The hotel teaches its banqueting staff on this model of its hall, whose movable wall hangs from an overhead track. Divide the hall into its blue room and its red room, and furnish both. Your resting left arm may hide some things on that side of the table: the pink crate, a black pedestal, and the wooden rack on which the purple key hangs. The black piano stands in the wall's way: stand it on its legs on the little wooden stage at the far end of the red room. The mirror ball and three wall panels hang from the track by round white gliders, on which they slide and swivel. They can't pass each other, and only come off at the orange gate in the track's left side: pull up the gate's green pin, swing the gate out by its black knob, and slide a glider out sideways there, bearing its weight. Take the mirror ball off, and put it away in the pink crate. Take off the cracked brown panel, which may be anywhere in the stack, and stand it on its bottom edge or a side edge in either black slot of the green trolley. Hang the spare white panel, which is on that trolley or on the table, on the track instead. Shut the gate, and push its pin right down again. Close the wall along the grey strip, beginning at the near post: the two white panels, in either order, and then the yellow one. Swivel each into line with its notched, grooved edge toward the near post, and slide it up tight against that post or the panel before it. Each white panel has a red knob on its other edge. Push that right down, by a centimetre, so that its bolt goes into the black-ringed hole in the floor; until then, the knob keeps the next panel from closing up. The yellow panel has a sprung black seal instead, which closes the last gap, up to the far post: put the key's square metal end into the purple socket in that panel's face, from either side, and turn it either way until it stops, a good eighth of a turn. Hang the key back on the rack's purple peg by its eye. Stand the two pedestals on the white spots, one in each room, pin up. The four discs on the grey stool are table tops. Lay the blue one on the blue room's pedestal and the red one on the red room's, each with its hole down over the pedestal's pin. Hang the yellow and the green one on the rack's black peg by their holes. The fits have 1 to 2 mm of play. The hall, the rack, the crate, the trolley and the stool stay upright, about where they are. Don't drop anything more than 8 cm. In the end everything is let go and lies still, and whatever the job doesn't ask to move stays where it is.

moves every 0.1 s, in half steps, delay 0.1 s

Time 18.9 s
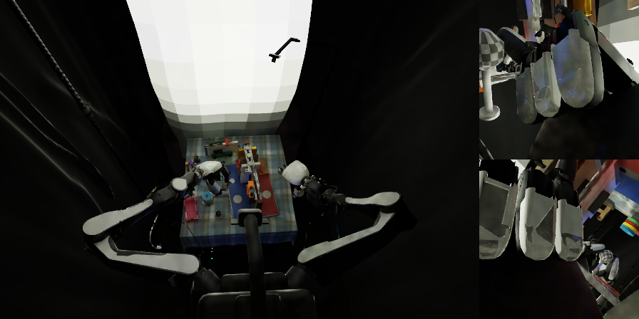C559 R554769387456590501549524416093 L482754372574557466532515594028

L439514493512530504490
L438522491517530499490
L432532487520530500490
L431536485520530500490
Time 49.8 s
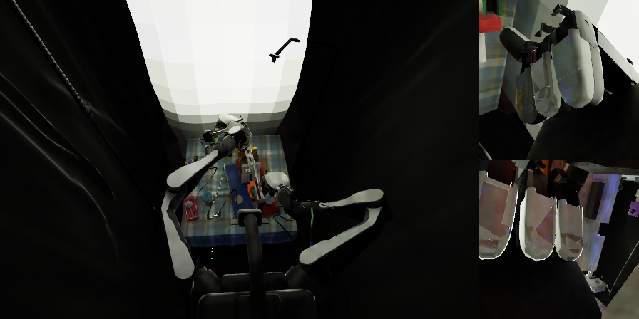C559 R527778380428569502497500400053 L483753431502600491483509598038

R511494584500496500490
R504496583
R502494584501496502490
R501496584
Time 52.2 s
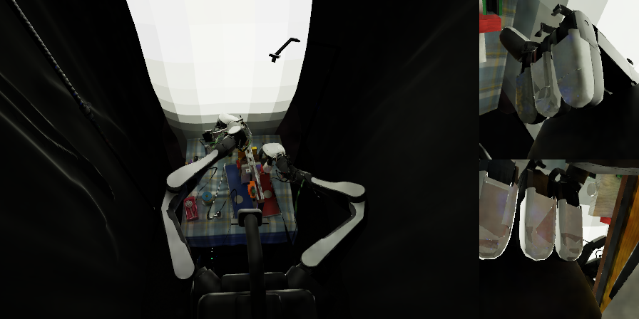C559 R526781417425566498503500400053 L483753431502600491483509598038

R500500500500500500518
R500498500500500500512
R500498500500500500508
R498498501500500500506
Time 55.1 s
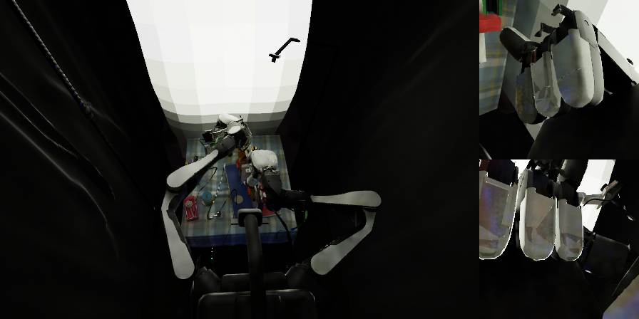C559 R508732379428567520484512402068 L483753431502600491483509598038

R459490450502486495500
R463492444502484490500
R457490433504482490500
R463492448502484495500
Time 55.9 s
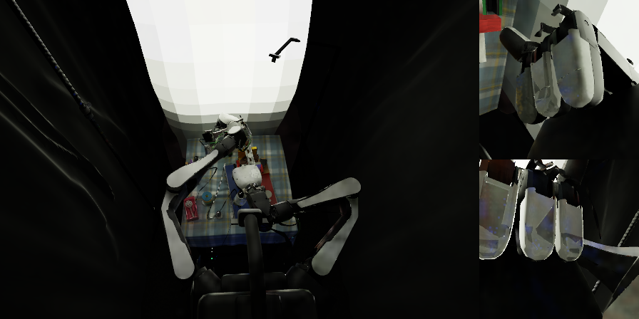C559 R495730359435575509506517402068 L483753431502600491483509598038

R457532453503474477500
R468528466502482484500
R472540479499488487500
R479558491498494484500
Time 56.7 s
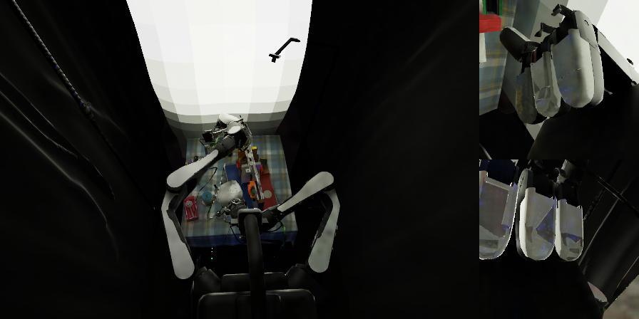C559 R485745350451587498526512404068 L483753431502600491483509598038

R496580502494502485500
R496554500495502489500
R499552503496502491500
R502562506498504490500
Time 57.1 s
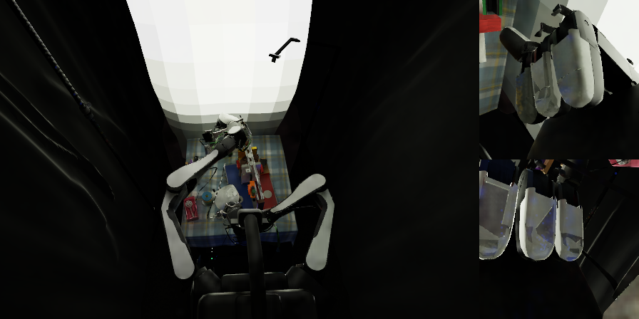C559 R485757350457590496526508404068 L483753431502600491483509598038

R509580507495506487500
R507556501495504489500
R507546506499502492495
R506544508499502492495
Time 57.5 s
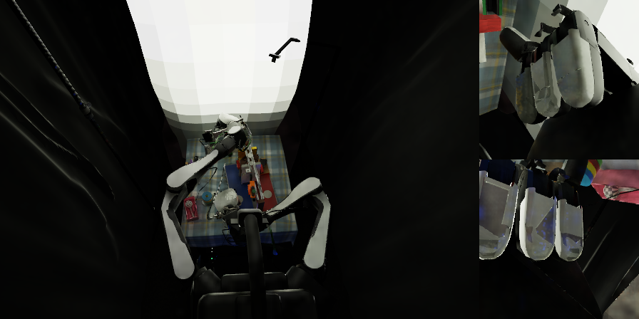C559 R486768351464593495523504403067 L483753431502600491483509598038

R511552506498504490500
R509544505499504492500
R506534504500502494500
R503522503
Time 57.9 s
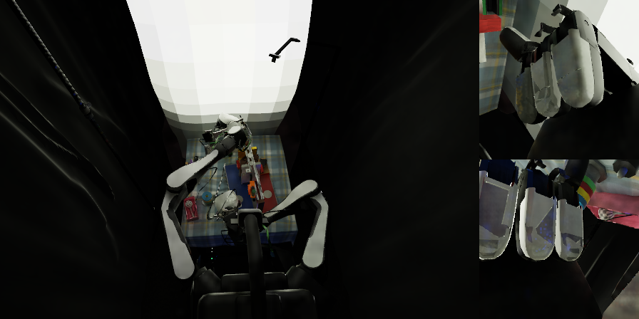C559 R488776352469595495521502402064 L483753431502600491483509598038

R503518503
R503516503498500496500
R505516502
R503516503
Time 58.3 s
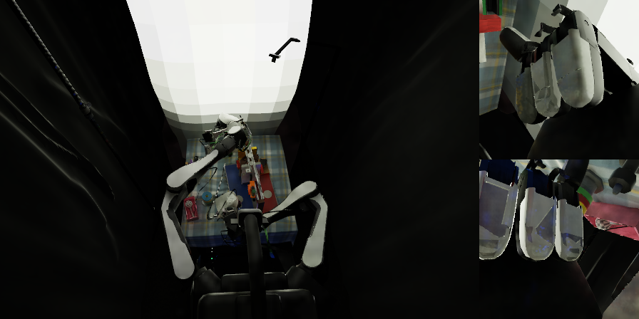C559 R488779353471595495521501402064 L483753431502600491483509598038

R505518502500500496500
R505518502
R503512501
R500506500
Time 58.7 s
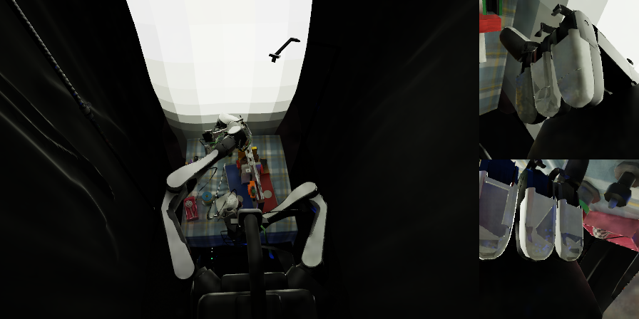C559 R490782353473596494521500402064 L483753431502600491483509598038

hold
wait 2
R479498507498496510490
R458498513495492519490
R468498511496494517492
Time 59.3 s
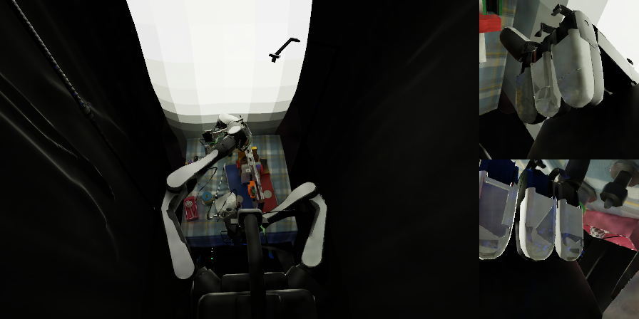C559 R487783353469595492523499403059 L483753431502600491483509598038

R474498515499494513487
R472500512497494514488
R470500511497494514492
R476500510496494512500
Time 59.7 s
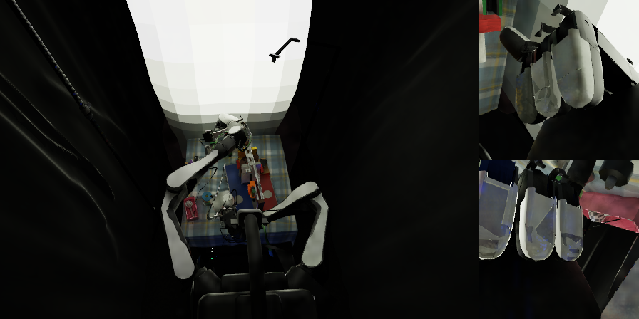C559 R480783355460591488527500404046 L483753431502600491483509598038

R484500509499496507500
R492504508
R494510502
R494514500
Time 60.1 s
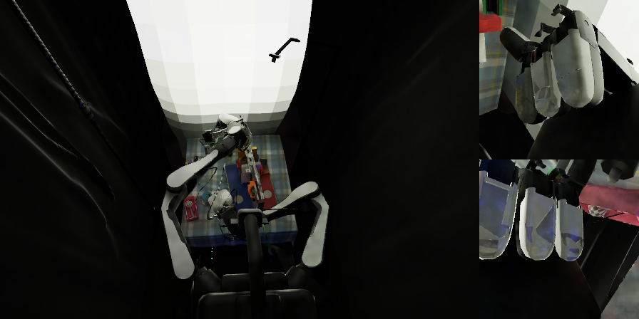C559 R478784356456589487529500404045 L483753431502600491483509598038

R494516496499500503500
R494516496
R497512497
R497506499500500500460
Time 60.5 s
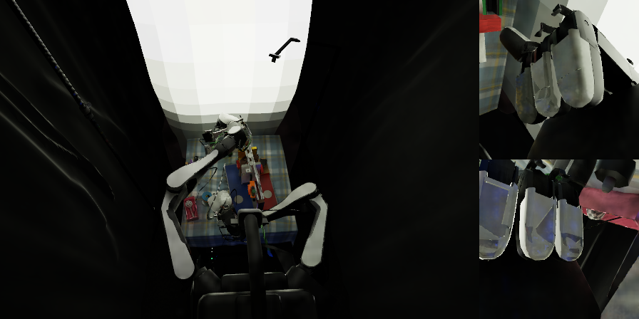C559 R477786356455588487529500404045 L483753431502600491483509598038

R497502499500498500460
R500500500500500500471
R500500500498500501486
R500502500500500500486
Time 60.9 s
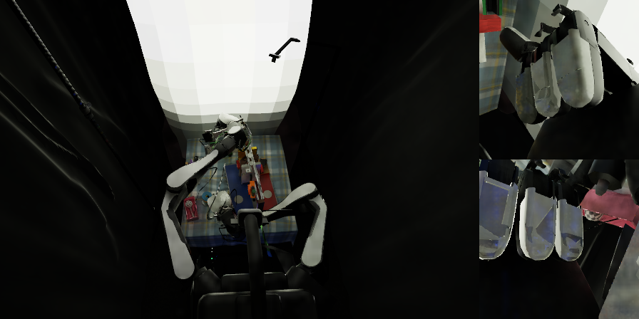C559 R476786356455588486530500404018 L483753431502600491483509598038

R500500500500500500486
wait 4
R501474497
R505448496
R515412494504500505490
R522392491509500511490
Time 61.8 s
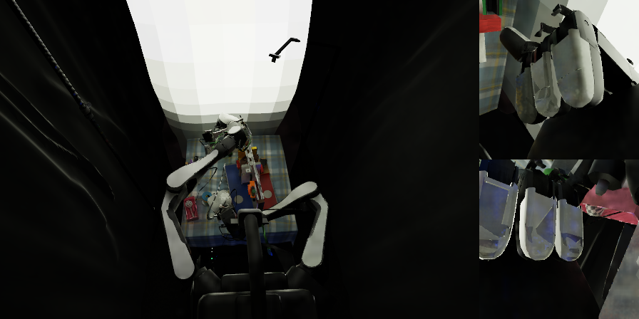C559 R477782355455588485529499404018 L483753431502600491483509598038

R528382484512502512490
R529380481513502510490
R523378482514500512490
R521376483514500514490
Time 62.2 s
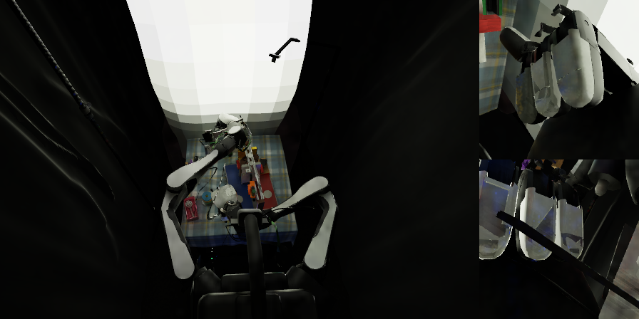C559 R481760352449586492528508404018 L483753431502600491483509598038

R528378490516502513490
R534380499516502513490
R550400527514506514490
R565416551511512517490
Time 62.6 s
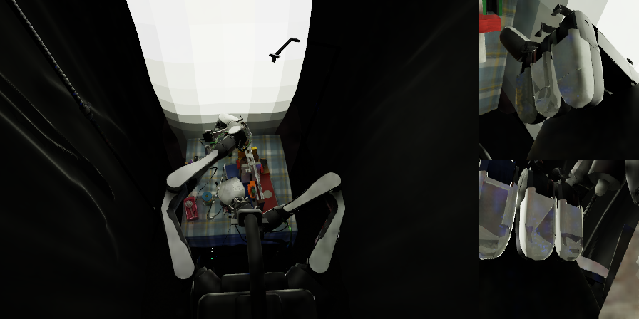C559 R486735352441580501527521406018 L483753431502600491483509598038

R572450563507518512490
R568470565503520507490
R562482561502518504490
R542486543502512504490
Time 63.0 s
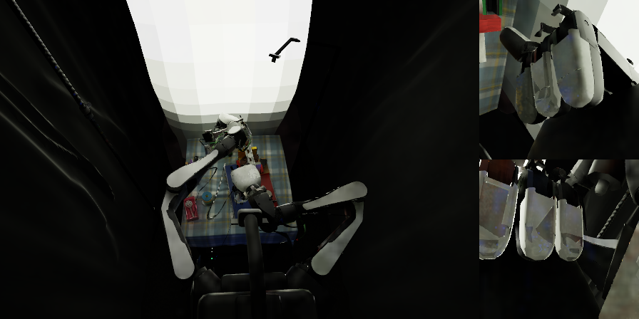C559 R497728361437577509517524404018 L483753431502600491483509598038

R549490538501514502490
R558490541500516500490
R569488547499518498490
R551490535500514500490
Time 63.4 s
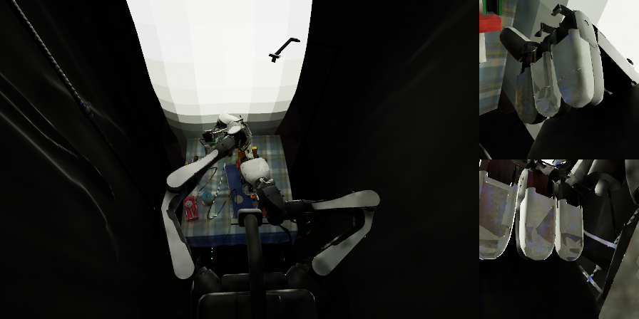C559 R508727369439578514508524403018 L483753431502600491483509598038

R550508527497512499490
R556524524494510496490
R569534525491512495490
R552524520494510496490
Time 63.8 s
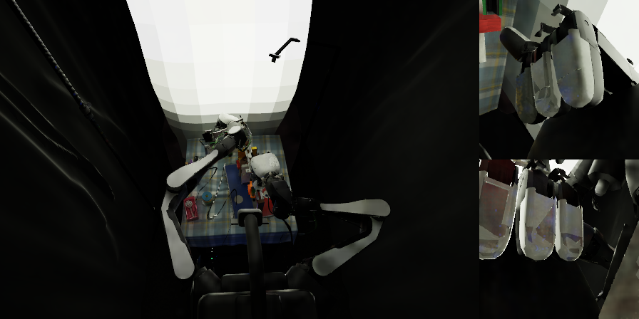C559 R515729373440579515504522403018 L483753431502600491483509598038

R544534518494508496490
R540548518493506494490
R549562519490508491490
R537540515495508493490
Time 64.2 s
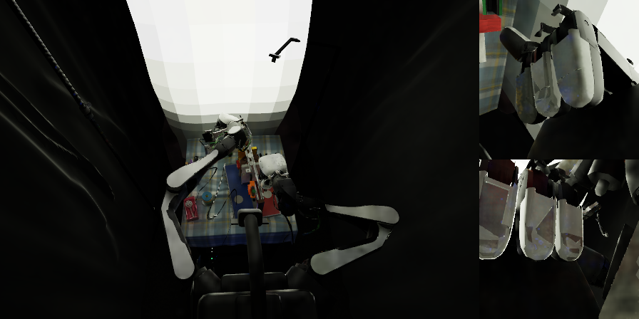C559 R525738377444582514499516401018 L483753431502600491483509598038

R526544515495506493490
R521556515495504493490
R523574514490504491490
R517550510492502492490
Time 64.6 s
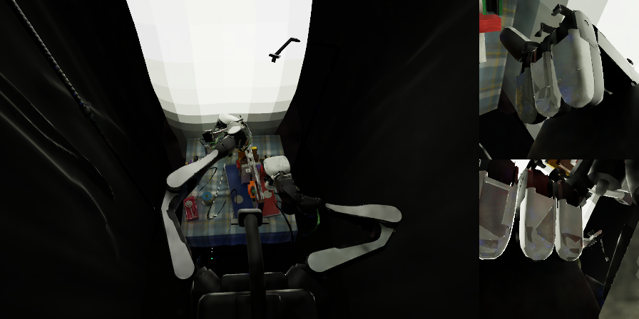C559 R529747379447584513496513401018 L483753431502600491483509598038

R510550509495502493490
R506560508496502495490
R509578505491502493490
R506552504493502494490
